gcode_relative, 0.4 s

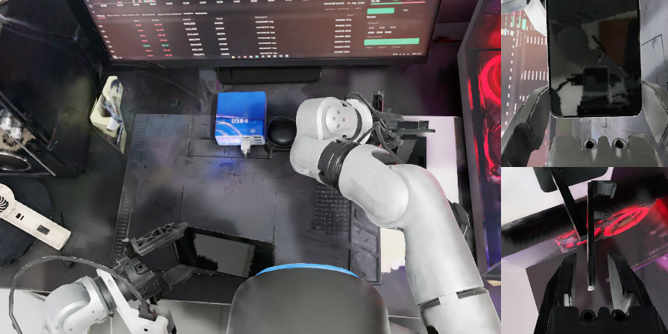R 356 -115 141, 26 -68 -69, 92 -4 38, 27. L 168 190 149, 59 -75 -30, -47 -2 -88, 78. Camera 2 8 856, 38 12 -92, 5 -99 -11

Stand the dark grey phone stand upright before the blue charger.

T1 G91 G1 X-1.0 Y-9.1 Z1.7 A-2.3 B0.3 C-1.3 S23.5
T2 G91 G1 X0.0 Y0.0 Z0.0 A0.0 B0.0 C0.0 S49.9
